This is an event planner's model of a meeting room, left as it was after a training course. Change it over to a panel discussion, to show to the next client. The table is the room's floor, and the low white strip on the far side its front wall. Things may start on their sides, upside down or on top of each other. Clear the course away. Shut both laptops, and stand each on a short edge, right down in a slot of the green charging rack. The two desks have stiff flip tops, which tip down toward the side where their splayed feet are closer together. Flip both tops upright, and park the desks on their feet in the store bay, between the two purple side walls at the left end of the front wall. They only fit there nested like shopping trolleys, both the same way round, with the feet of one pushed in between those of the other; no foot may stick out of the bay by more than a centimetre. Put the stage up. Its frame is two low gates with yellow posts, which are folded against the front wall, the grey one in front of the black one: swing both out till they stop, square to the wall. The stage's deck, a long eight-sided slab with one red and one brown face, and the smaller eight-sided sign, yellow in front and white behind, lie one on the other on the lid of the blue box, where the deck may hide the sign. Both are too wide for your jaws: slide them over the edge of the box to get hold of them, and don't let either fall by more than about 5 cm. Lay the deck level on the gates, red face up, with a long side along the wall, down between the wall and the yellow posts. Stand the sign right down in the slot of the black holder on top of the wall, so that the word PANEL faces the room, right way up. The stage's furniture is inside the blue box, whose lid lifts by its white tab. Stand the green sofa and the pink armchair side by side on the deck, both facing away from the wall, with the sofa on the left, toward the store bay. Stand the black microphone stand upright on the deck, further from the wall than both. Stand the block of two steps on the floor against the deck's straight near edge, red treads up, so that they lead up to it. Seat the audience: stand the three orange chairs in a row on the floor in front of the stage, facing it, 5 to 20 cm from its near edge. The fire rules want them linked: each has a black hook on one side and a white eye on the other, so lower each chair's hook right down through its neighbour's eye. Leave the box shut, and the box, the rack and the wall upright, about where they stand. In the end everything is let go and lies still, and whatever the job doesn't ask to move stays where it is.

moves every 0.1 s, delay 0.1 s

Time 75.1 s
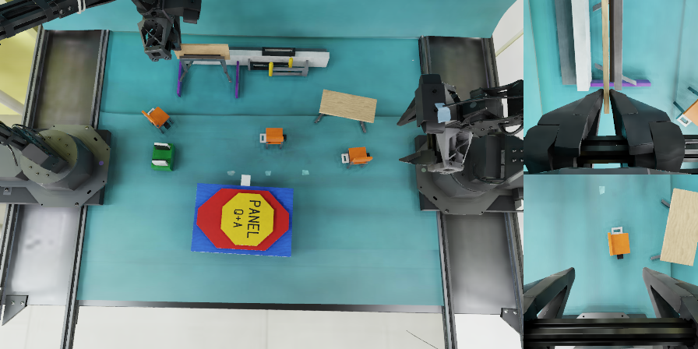C577 R568662298452588502503500600066 L455685363526597499498499400005

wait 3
L501498501
L505500502500501499496
L507502504
L506501503
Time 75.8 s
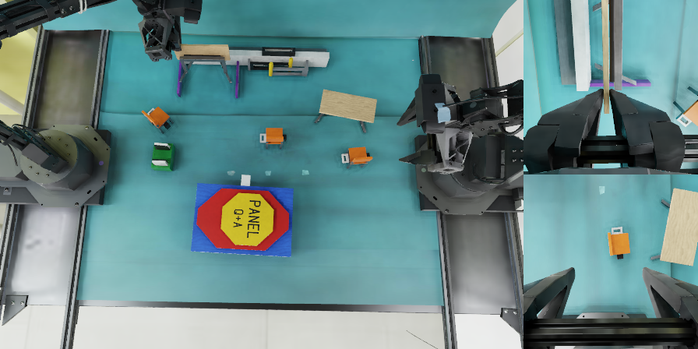C577 R568662298452588502503500600066 L455686364525597498499498400005

L504499502
L502506501500501500496
L501512500
L500515500
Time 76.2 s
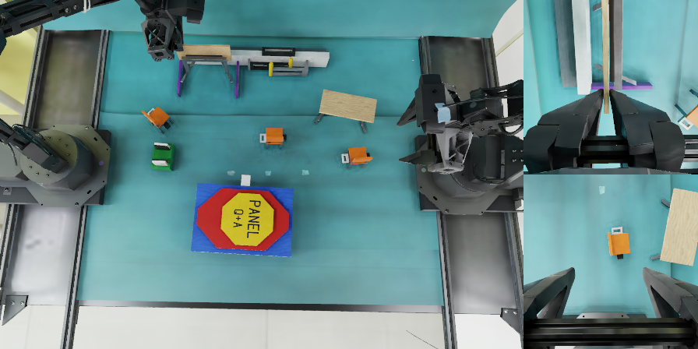C577 R568662298452588502503500600066 L456688364525597498499498400005

L499515498
L498514497
L498512498
L498513498
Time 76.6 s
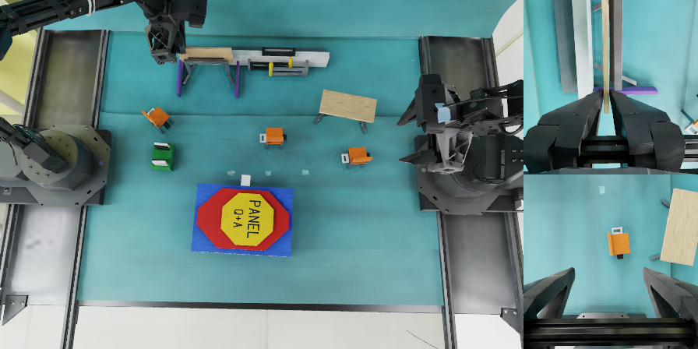C577 R568662298452588502503500600066 L456692365526597498498499400005

L498511497
L499505498
L499501499
hold
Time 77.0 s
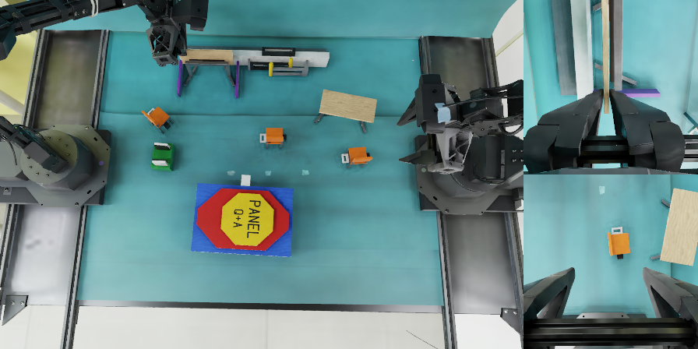C577 R568662298452588502503500600066 L456693365526597498498499400005

hold
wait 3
L500500500500500499521
L500500500500500499521
L500501500500500500515
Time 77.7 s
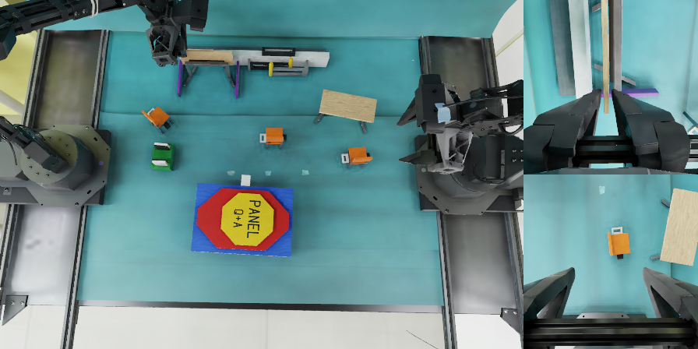C577 R568662298452588502503500600066 L457693364526597498497498400023

hold
hold
hold
hold
R486507519498502490460
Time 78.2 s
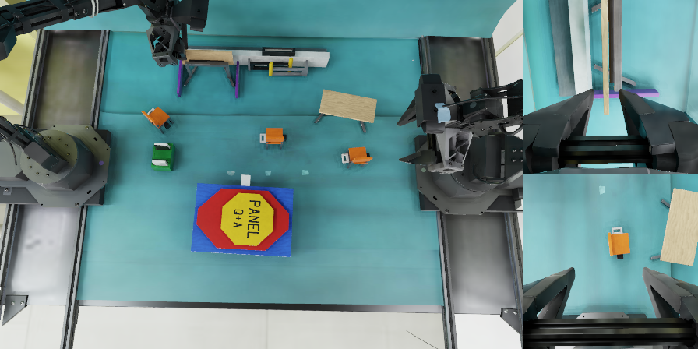C577 R568662298452588502503500600066 L456694364526597498497498400024

R471515539496505479460
R467523556492508476460 L497490500
R469526559490508478467 L494479500
R477531560487507482479 L495462494
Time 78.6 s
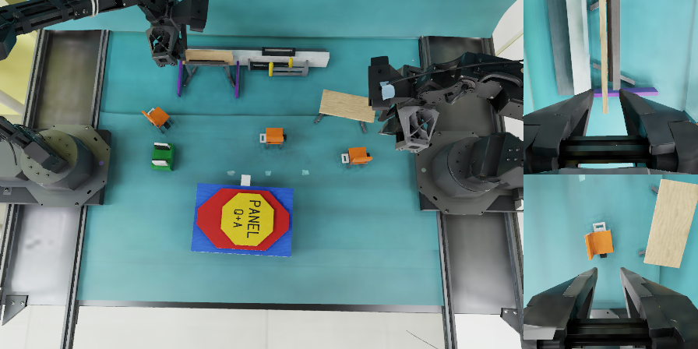C577 R559671313478597496508506599004 L455692364525597496496497400024

R483534560486507485500 L496451488502499498500
R491537559485507488500 L502451466504500497500
R496539558484507490500 L509455446505501496500
R499523537490505495500 L508463429504502496500
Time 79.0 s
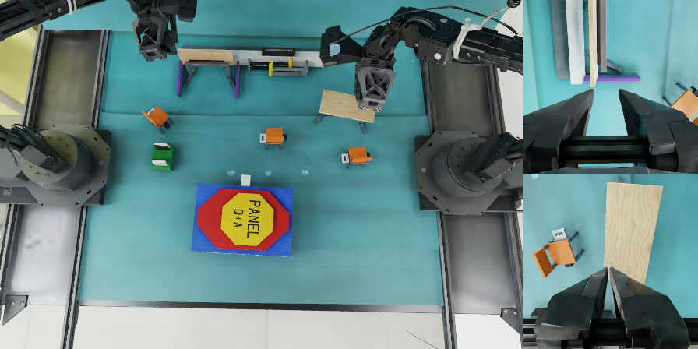C577 R555684331494598480516520597000 L454678358527596500499500400024

R499507517496503499500 L502469425503502496500
R497496504 L491474426502502495500
R497494502 L485477427502502494500
R498494501 L476483429500501493500
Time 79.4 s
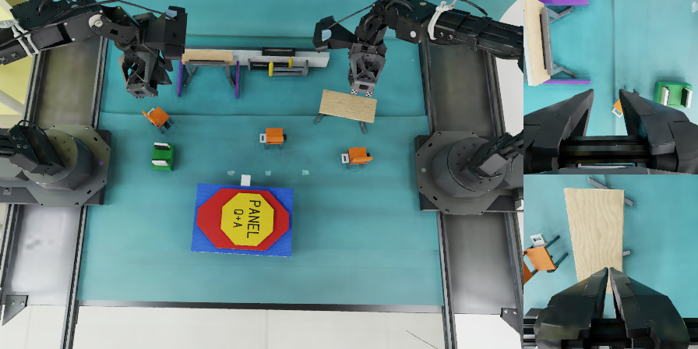C577 R556689338497597474521526594000 L454665329534594503499504400024

R497493501 L471487430499501492500
R499495501 L461494434497501491500
R499496501 L456500437496502490500
R499496500 L470503462497501494500
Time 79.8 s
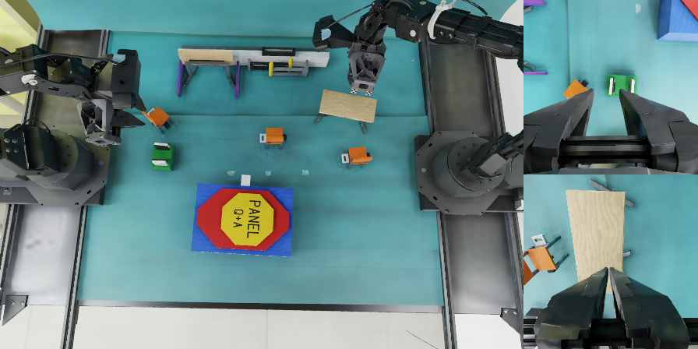C577 R555689338497596474520526594000 L442660305547588501501501400024

R499496501 L486505483
R500497500 L496506499
L499506501
L500506501
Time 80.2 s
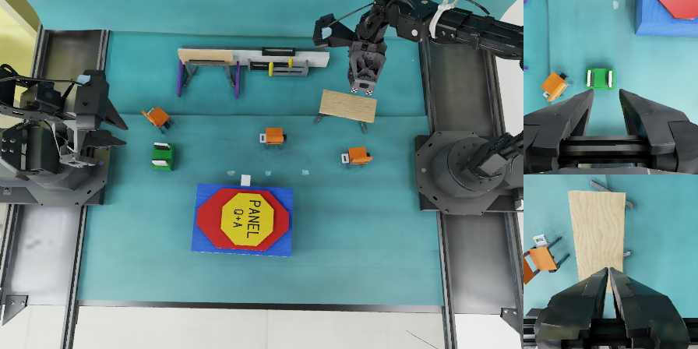C577 R555688338496597474520526595000 L438660300550586499499500400024

L500505501
L500504501
L500503500
L500502500
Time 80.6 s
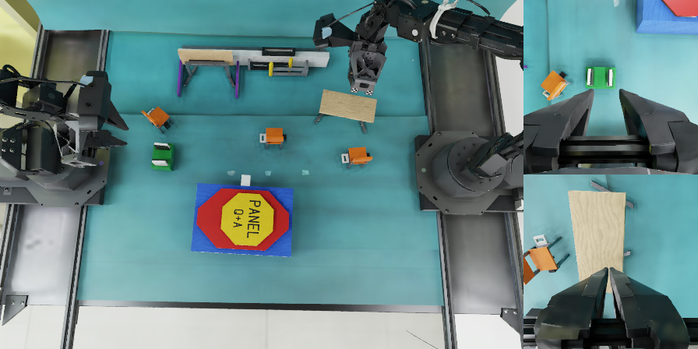C577 R555687338496597474520526595000 L438661300549587499499500400024

hold
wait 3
R500510500
R499518500
R500523499
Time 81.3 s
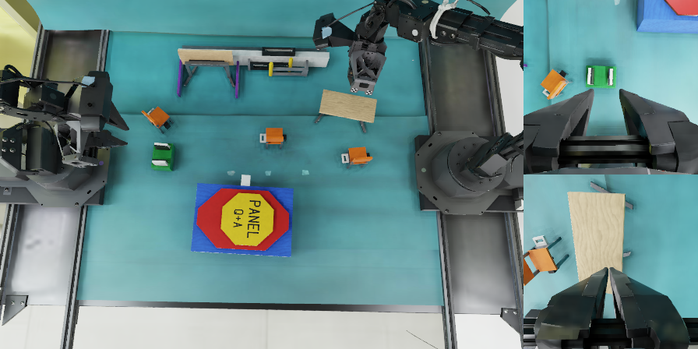C577 R554688338494597476520525595000 L438661300548588500499500400024

R502520498
R503519497
R503518497
R503518497
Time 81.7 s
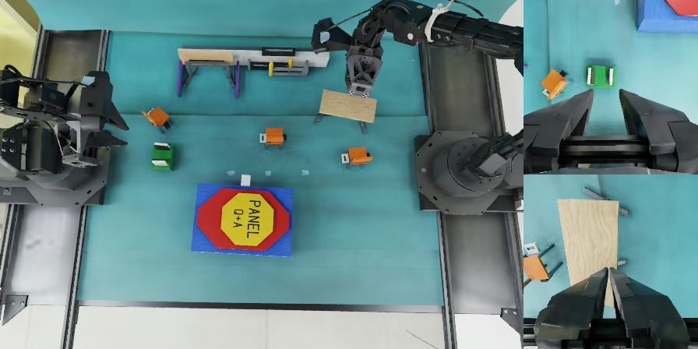C577 R554693339494597476520525595000 L438661300548588500499500400024

R503515497
R504515497498500498500
R503515498
R504516499498500498500
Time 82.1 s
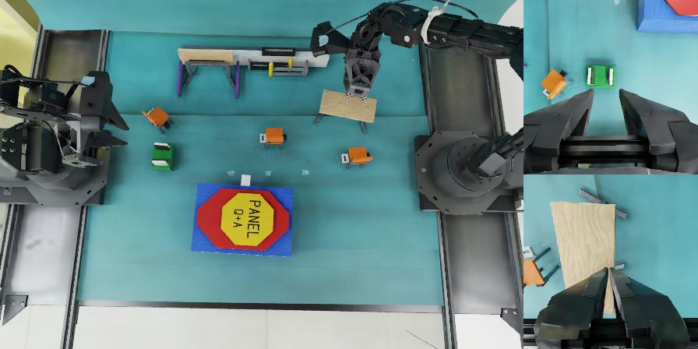C577 R554696339494597476520525595000 L438661300548588500499500400024

R503514498
R504511498
R504509497498500498500
R504508497
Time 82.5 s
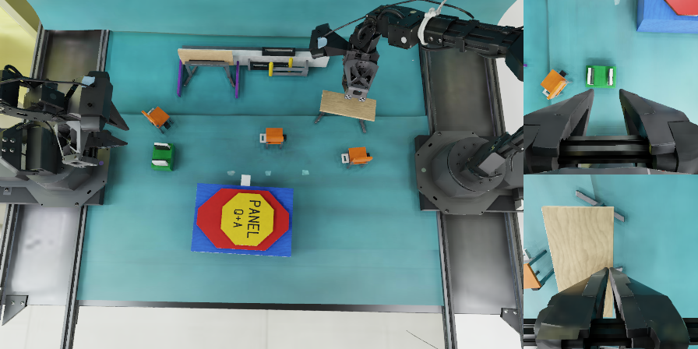C577 R554697339494597476519525595000 L438661300548588500499500400024

R504508497498500498500
R505508497498500498500
R504507498
R503504499
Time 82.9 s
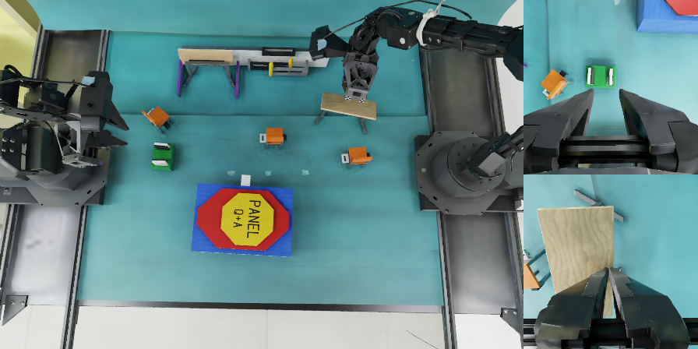C577 R554699338495597475519526595000 L438661300548588500499500400024

R502502499
hold
hold
hold
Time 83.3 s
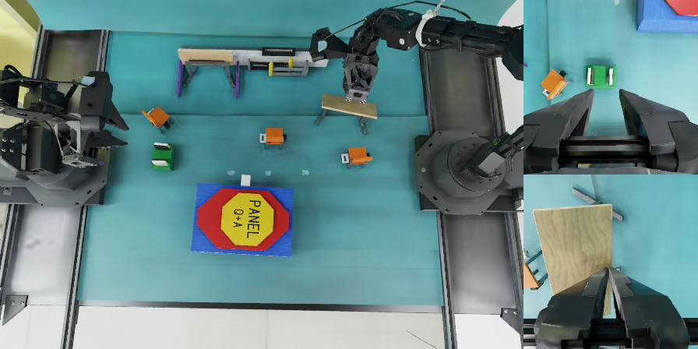C577 R555699338496597474520526595000 L438661300548588500499500400024

R500485500 L520495520509496502506
R502469500 L539492539517492504506
R499451487506498504500 L556485548523492502500
R495440476512497508500 L562480548525493499500
R497440455516495512500 L565478543525496497500
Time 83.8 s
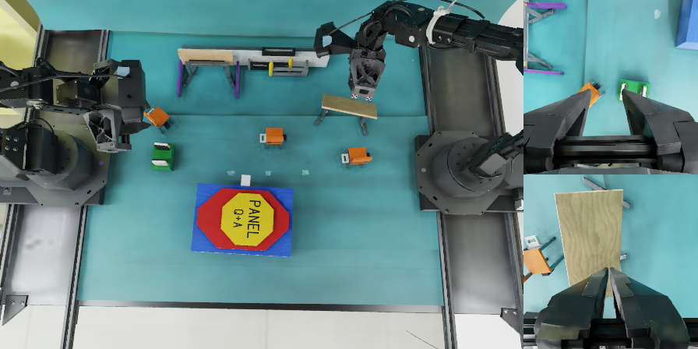C577 R556687335494598479519522596000 L454659315542587524509523403029

R503445440516493514500 L568477540525497496500
R514452436516493518500 L572479535524499494500
R521457436514494521500 L574480530524501493500
R531465439511494526500 L576486523523504494500
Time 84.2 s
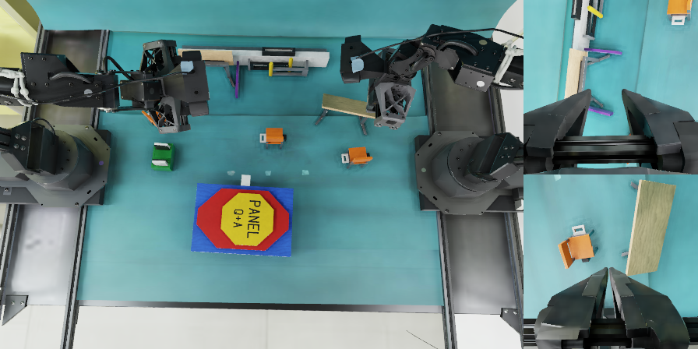C577 R560670314476597497510506599000 L478656327544575549512548413029

R538471440509493529500 L577491518523505494500
R526483462505495520500 L577500511521507495500
R510494482502496509500 L576506506520509495500
L571516500518511497500
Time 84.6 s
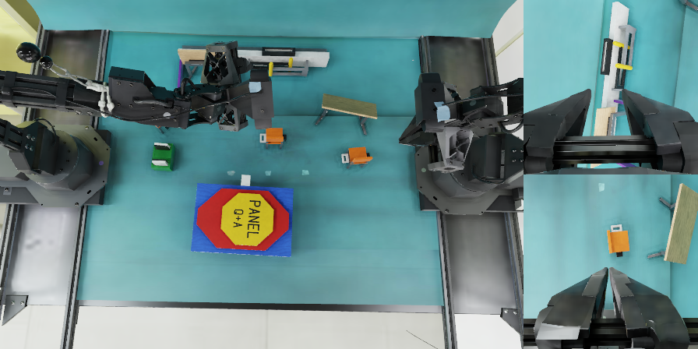C577 R569662298452588501502500600000 L505660331550560562508568427029

R498499501 L566523496516511498500
R497499501 L559532492514512499500
R498500501 L553538489513512500500
R498499501 L545543488511512501500
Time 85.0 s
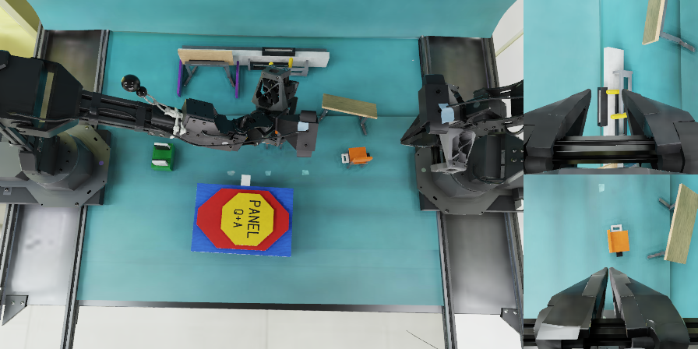C577 R569663298452588502503499600000 L525677329558552563496579439029

R498499500 L540545486510512502500
L526522491506508500500
R499498500 L514498496503503498500
R499498500 L508480500501500495500
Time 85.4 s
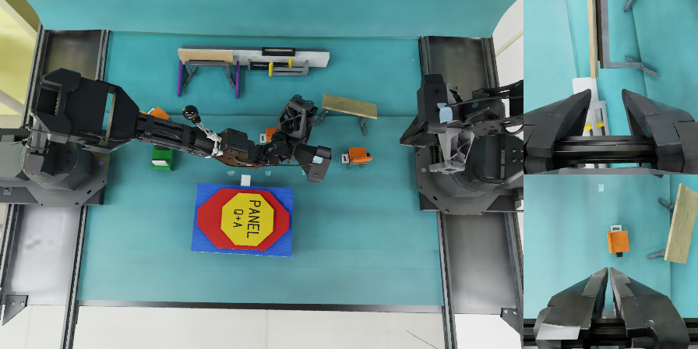C577 R569663299452588502503500600000 L534694325561551561485583446029

L506478501501500495500
L505479501501500495500
L504479502501499495500
L503481501500499496500
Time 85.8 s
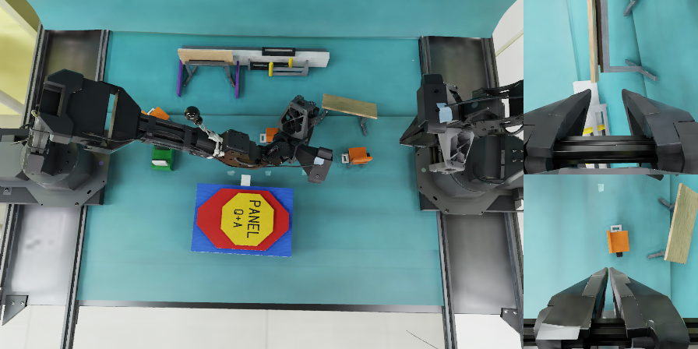C577 R569663299453588502503500600000 L535693325562550561486583447029

L502483501500500496500
L502486500
L501492500
hold
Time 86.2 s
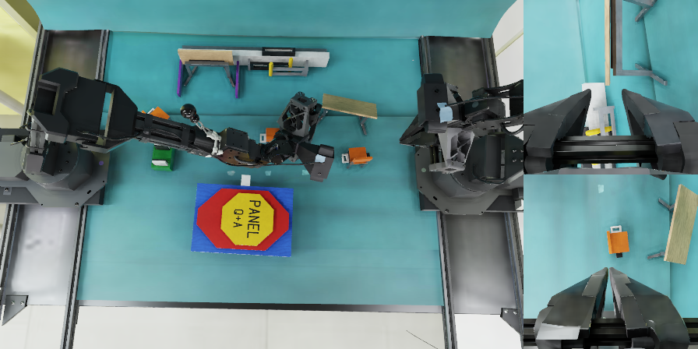C577 R569662299452588502503499600000 L535689325563547561489584447029

hold
hold
hold
hold
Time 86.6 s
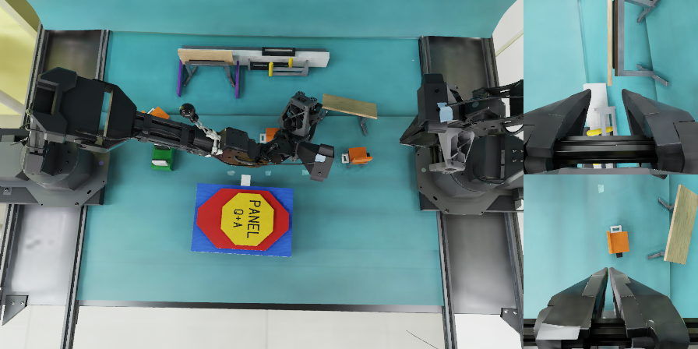C577 R569662299452588502503499600000 L536688325564547561489584447029

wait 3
L499503501
hold
L499502500
hold
L505506505
L510511509
L513514511
L511517513500501501500
L510515511
L507511508
